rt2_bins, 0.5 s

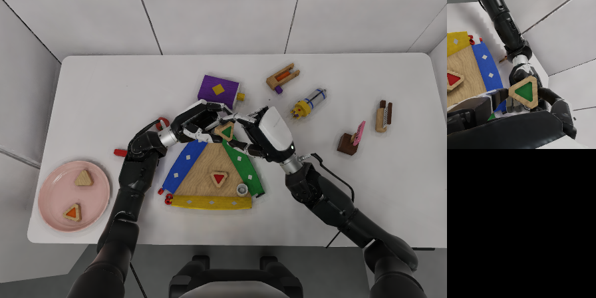R 416 1 170, 15 90 -41, 58 25 77, 41, tips -12 122 172, -10 186 169, -14 119 104, -35 126 109, -55 129 107. L 425 5 173, -59 -73 35, 80 -58 13, 41, tips 3 118 176, 1 182 172, 10 120 106, 31 124 110, 49 127 105. Camera 150 -7 849, 32 2 -95, -2 -100 -3

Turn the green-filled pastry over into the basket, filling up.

0 128 128 128 128 128 128 172 128 128 128 128 128 128 128 128 128 128 128 128 128 128 128 128 128 128 128 128 128 87 128 124 129 128 134 128 128 128 128 128 128 128 128 128 128
